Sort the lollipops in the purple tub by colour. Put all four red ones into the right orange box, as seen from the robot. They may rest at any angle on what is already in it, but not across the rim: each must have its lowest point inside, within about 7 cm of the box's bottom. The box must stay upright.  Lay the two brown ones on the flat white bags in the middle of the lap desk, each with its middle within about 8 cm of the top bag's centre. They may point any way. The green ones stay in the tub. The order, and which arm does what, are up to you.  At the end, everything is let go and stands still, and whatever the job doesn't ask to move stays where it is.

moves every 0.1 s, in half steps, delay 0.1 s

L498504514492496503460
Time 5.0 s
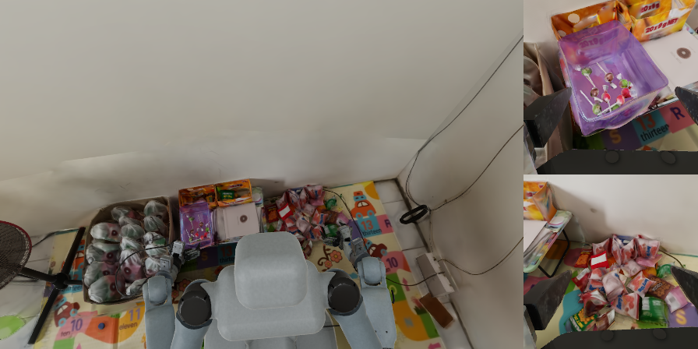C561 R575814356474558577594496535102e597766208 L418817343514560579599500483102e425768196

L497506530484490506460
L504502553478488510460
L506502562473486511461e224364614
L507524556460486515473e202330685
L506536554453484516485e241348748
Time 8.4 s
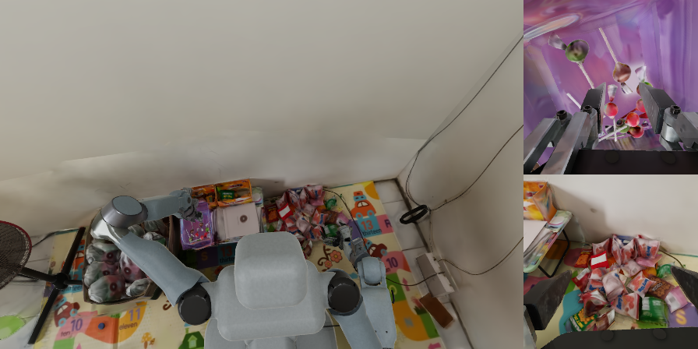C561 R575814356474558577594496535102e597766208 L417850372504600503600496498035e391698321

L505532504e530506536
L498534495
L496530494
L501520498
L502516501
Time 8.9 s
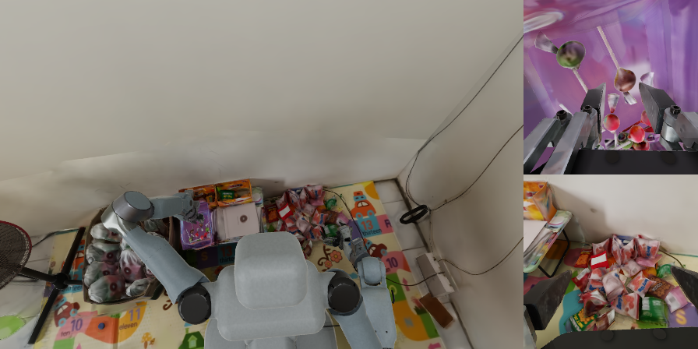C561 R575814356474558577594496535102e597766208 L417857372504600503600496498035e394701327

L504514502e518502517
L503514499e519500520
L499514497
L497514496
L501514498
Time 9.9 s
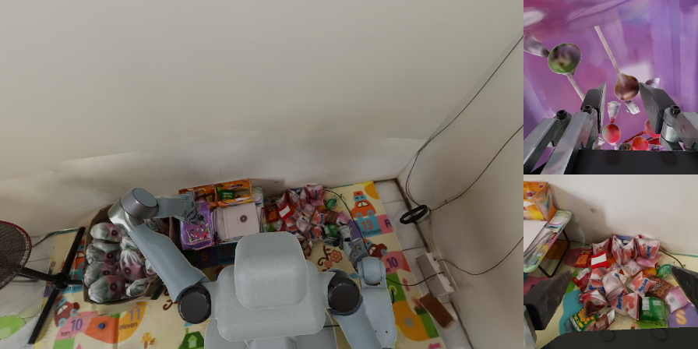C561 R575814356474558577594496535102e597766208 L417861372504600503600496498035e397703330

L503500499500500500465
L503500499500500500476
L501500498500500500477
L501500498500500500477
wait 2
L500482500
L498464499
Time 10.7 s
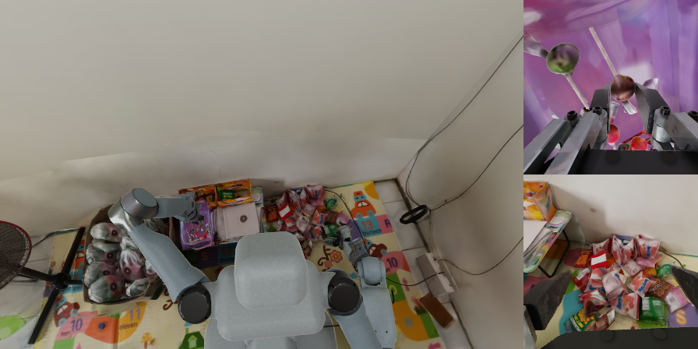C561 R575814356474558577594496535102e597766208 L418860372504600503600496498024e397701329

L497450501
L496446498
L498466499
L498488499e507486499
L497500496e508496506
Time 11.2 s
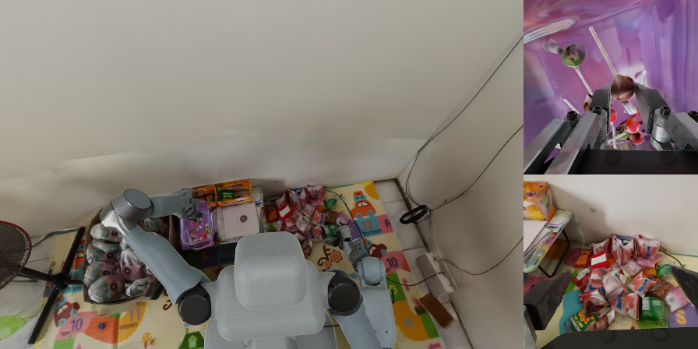C561 R575814356474558577594496535102e597766208 L418851372504600503600496498024e396695326

hold
hold
hold
L506472501
L510442498
L522410501
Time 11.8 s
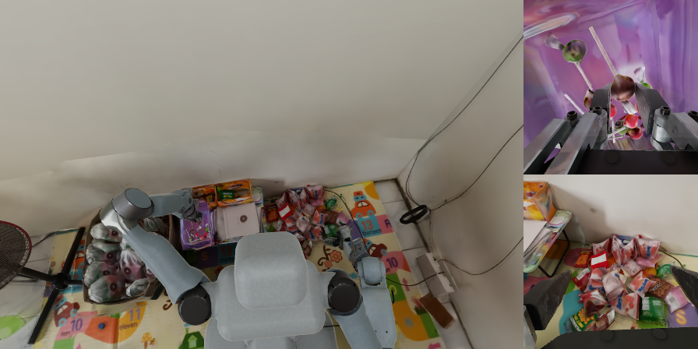C561 R575814356474558577594496535102e597766208 L419846372504600503600496498024e398690324

L528396497
L556404502500508500490e542422480
L578420503500516500490e563430498
L583460501500518500490
L576492502500516500490
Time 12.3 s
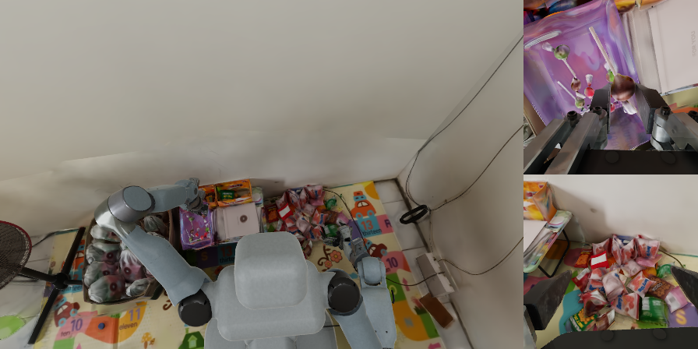C561 R575814356474558577594496535102e597766208 L433825373504600503599496490024e405676321

L575510500500516500490
L551508500500510500490
L549512499498510499490e544498529
L558520503500514500490e553502538
L571524504500516500490
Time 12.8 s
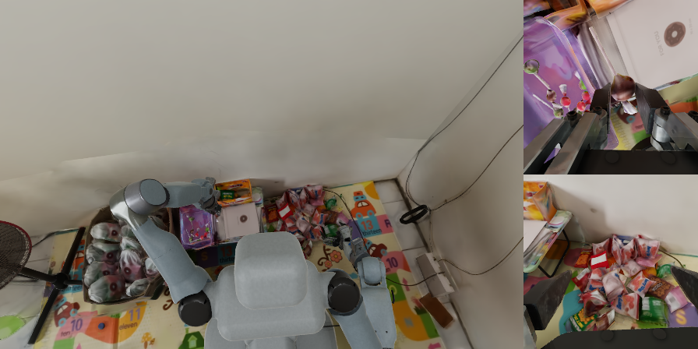C561 R575814356474558577594496535102e597766208 L448828373505600502598496479024e415676327

L546516501500510500490
L544518505500510500490
L554524507499512502490
L572530507500514500490
L544520505500508500490e501530521
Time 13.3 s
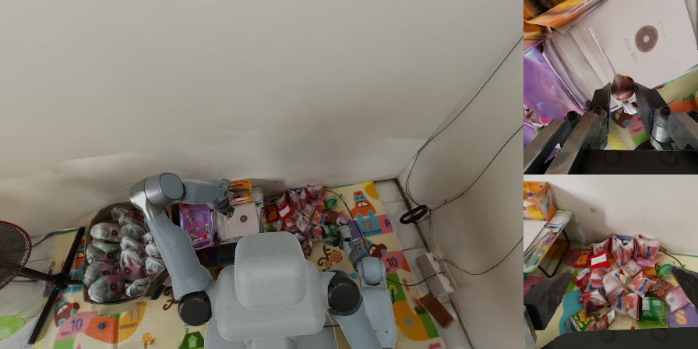C561 R575814356474558577594496535102e597766208 L463834374505600502595496469024e424680335

L536528503500506500490e490540522
L548540507501506498490
L557546505501508498490
L543550502
L530550503e490564526
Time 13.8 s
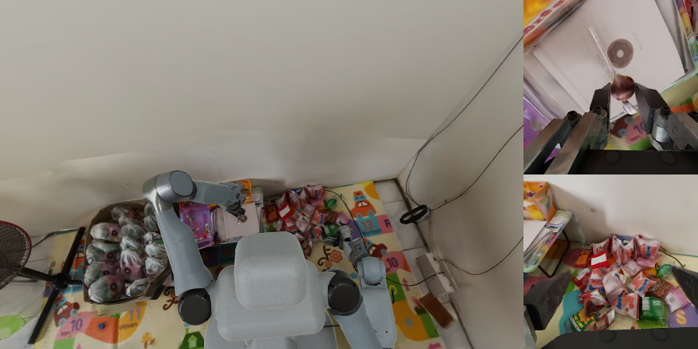C561 R575814356474558577594496535102e597766208 L473843374505600502593496464024e427689342

L522546501e477566520
L522536504
L516524503
L506520505e488534507
L503520504e480536504
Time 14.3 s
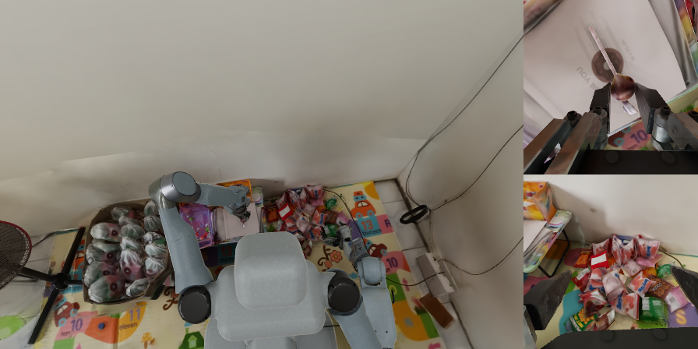C561 R575814356474558577594496535102e597766208 L477851375505600502593496463024e426699346

L504520502
L504516502
L503514504
L503512504e490522502
L503512504e488524501
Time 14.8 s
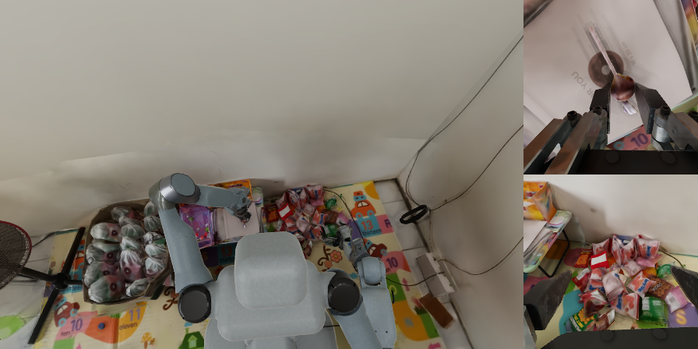C561 R575814356474558577594496535102e597766208 L478855375505600502593496464024e424704347

L502512501
L501508503
L498504504
L498500504
hold
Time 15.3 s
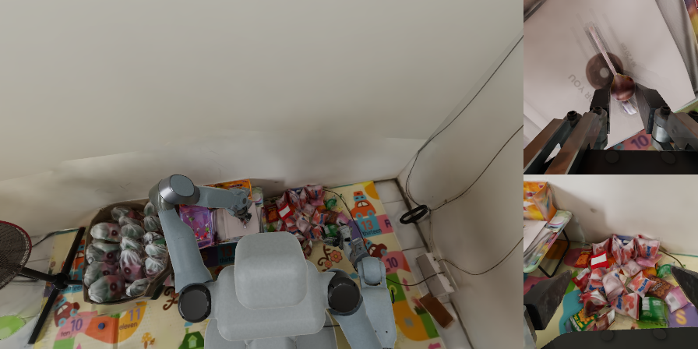C561 R575814356474558577594496535102e597766208 L478856375505600501593496464024e423707347

hold
L499500502500500500514
L499500502500500500506
L499500502500500500505
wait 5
L494472499
L488444497
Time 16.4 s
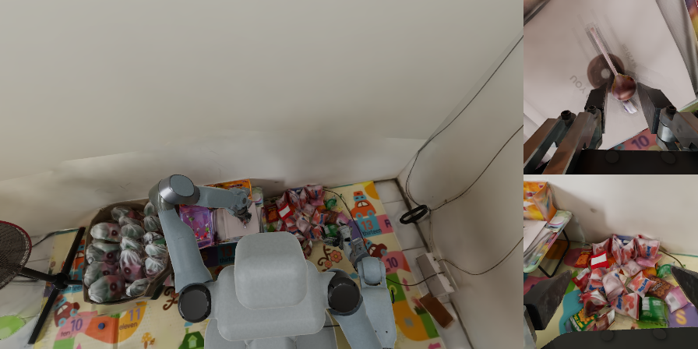C561 R575814356474558577594496535102e597766208 L477855375505600501593496464031e421704345

L473414496
L461400493
L438408491498494504500
L424422489497490507500
L419450489495488511500e487442461
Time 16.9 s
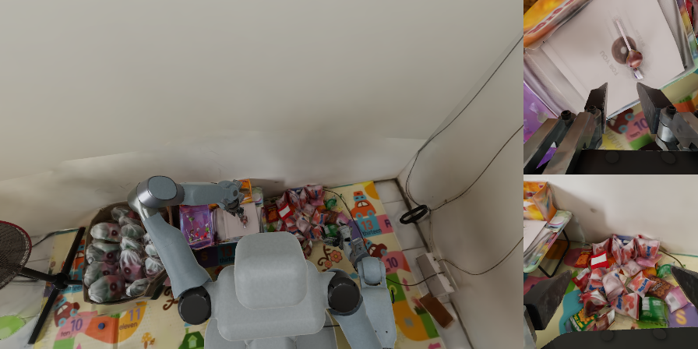C561 R575814356474558577594496535102e597766208 L465834373503600500594497467031e413691336

L425468491495488511500e504452473
L425478491493490510500
L454488494495494506500
L453492498497490505500e517474492
L439492494496488509500e523470493
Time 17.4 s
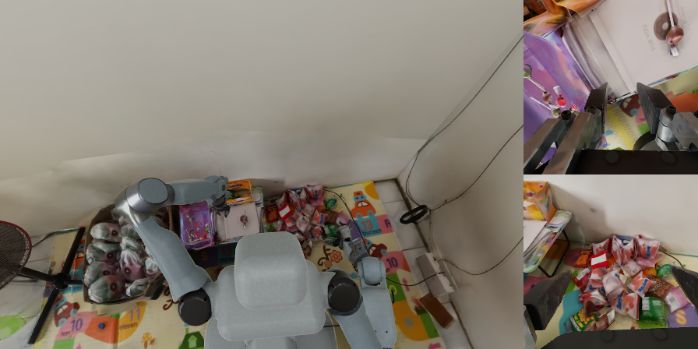C561 R575814356474558577594496535102e597766208 L451829371497600495597502475031e412682330

L418490495494486513500
L450494499497490507500
L450496499497490507500e520484500
L436498495494488508500e528480502
L418496495494486513500
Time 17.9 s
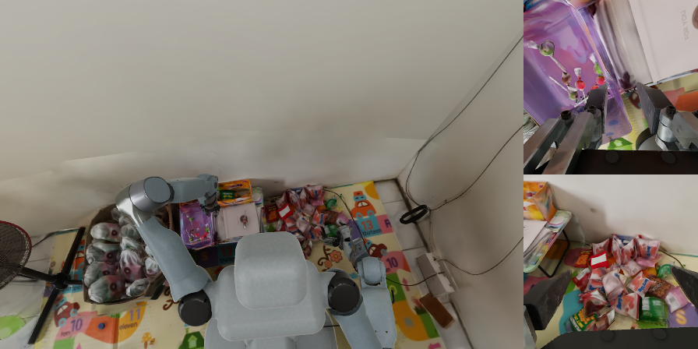C561 R575814356474558577594496535102e597766208 L435828370490599490598508484031e415678329

L448496498497490507500
L453504498497492505500
L439514494497492507500e519500511
L422520488496490509500e525502516
L449510492497494507500
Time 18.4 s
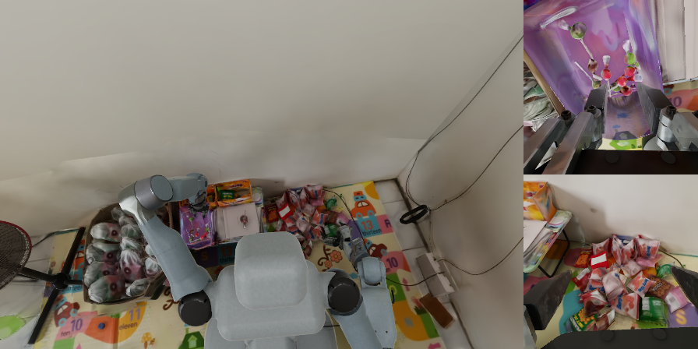C561 R575814356474558577594496535102e597766208 L420830368485598485599514492031e417678330

L461524493
L468536492
L463542485e509522519
L470532488499498502500e519516520
L475520493
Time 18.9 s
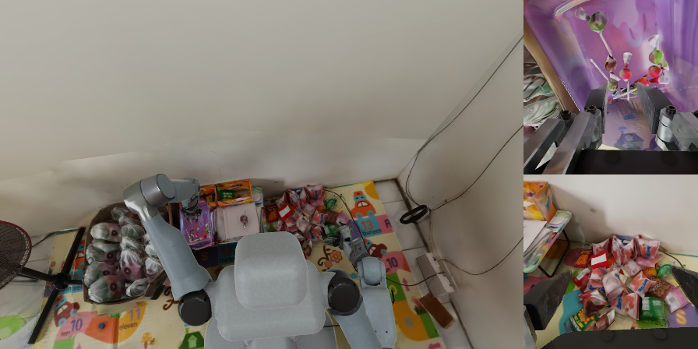C561 R575814356474558577594496535102e597766208 L412837366484597484599515494031e418681333

L485520495
L492520498
L493518497e514512513
L493514497e516508512
L493512497
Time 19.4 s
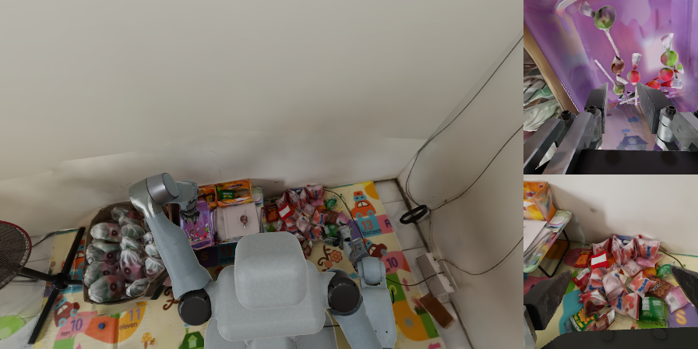C561 R575814356474558577594496535102e597766208 L410841365484597484599515493031e419684336

L495512497
L496512498
L495512497
L496508498
L496504498
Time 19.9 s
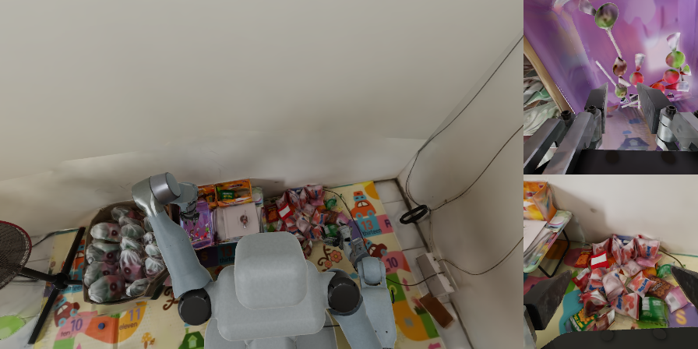C561 R575814356474558577594496535102e597766208 L409844364483597484599516494031e420686338

hold
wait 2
L495526496501496503500
L493546492501494503500
L496538489
L495532496
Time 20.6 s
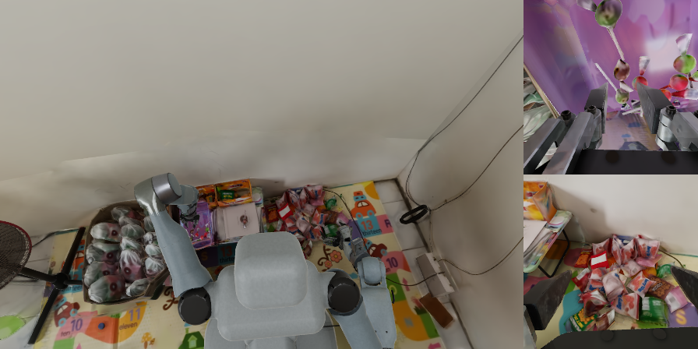C561 R575814356474558577594496535102e597766208 L408850363483597484598517496031e419690340

L496532498
L494532493
L497526496501500503500e484522501
L498518499e483516499
L503514499
